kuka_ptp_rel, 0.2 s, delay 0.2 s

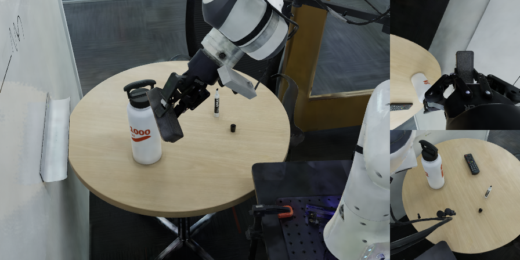R joints -22 -21 -15 -156 62 144 -35, 199 421 358, -27 66 -70, -49 53 69, 47. Camera -588 398 1010, 74 -4 -67, -6 -100 -1

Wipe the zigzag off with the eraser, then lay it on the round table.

PTP_REL {A1 4.62, A2 -0.26, A3 2.16, A4 2.25, A5 9.51, A6 2.90, A7 -5.65}
GRIP(7.6)
